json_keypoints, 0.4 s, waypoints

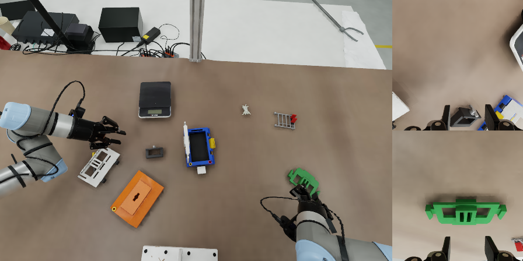R 314 -463 76, 57 -49 -66, 66 76 0, 44. L 492 268 73, 11 -66 -75, 67 -51 54, 44. Camera 255 -28 725, 40 -1 -92, 4 -100 3
{"right": {"points": [245.4, -403.8, 155.4, 292.7, -486.9, 76.1, 334.5, -438.6, 76.2]}, "left": {"points": [479.0, 346.8, 162.5, 513.7, 251.8, 90.4, 470.8, 284.4, 55.5]}}

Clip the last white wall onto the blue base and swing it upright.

{"right": {"points": [245.3, -403.9, 155.3, 292.6, -486.9, 76.1, 334.3, -438.8, 76.2]}, "left": {"points": [476.4, 370.1, 166.8, 487.2, 270.6, 93.3, 479.7, 320.2, 53.1]}}
